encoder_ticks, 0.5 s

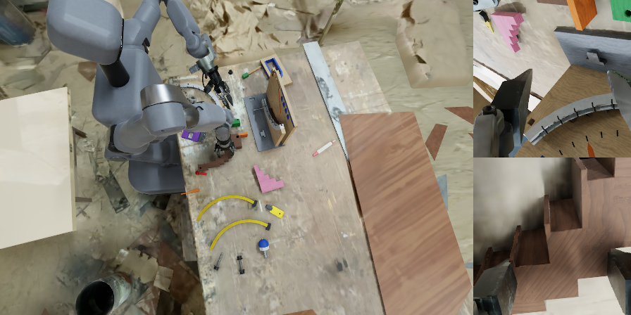R joints -100 -81 48 118 82 -33 -26, 354 -209 28, 1 -26 -97, 100 6 -1, 60. L joints -31 -23 66 -135 37 -17 31, 396 8 164, 41 -68 -60, 32 73 -61, 54. Camera 379 -507 1088, 3 26 -96, 100 -8 1
907,1123,2598,3393,2980,1678,1750,60,1691,1784,2797,513,2465,1859,2396,54

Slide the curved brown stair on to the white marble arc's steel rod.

935,1124,2599,3397,2974,1680,1723,19,1703,1842,2810,527,2518,1800,2336,80
